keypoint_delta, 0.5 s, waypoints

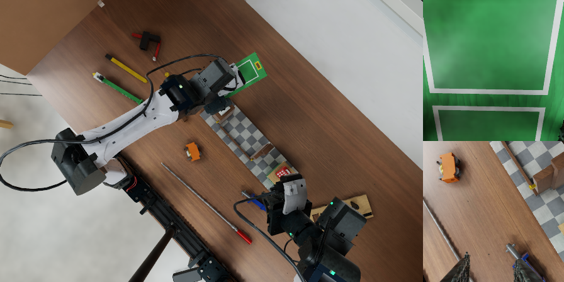R 142 645 -70, -35 82 46, 94 29 19, 27. L 15 735 233, 30 88 37, 49 19 -85, 74. Camera 911, -1 99 11, 100 1 0

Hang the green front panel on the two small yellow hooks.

R499500507489492501496496506 L497498414498477560605448483
